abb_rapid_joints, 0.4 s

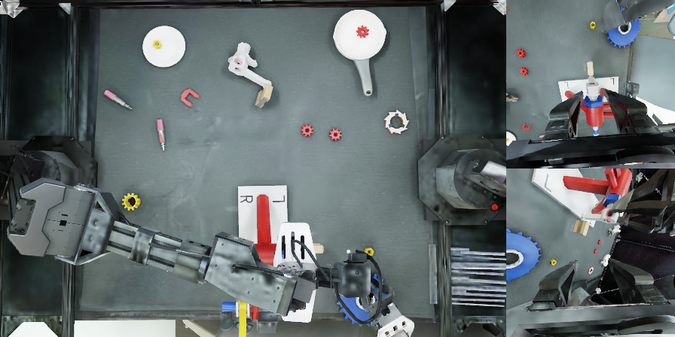R joints 60 10 14 -43 95 37, -188 -197 167, 66 40 -63, 53 34 77, 60. L joints -16 37 -45 2 84 -18, -148 -77 170, -1 -22 -97, -100 -1 2, 42. Camera -21 -3 832, 6 1 -100, 0 -100 -1
T_ROB_R: MoveAbsJ [59.8,10.1,14.5,-42.6,94.5,37.0], vmax, fine, tool0;
T_ROB_R: g_MoveTo 60.5;
T_ROB_L: MoveAbsJ [-15.6,37.0,-45.2,2.4,84.2,-17.7], vmax, fine, tool0;
T_ROB_L: g_MoveTo 41.7;

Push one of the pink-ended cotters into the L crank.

T_ROB_R: g_MoveTo 61.6;
T_ROB_L: MoveAbsJ [-15.6,19.9,-20.7,9.7,82.1,-1.1], vmax, fine, tool0;
T_ROB_L: g_MoveTo 40.4;
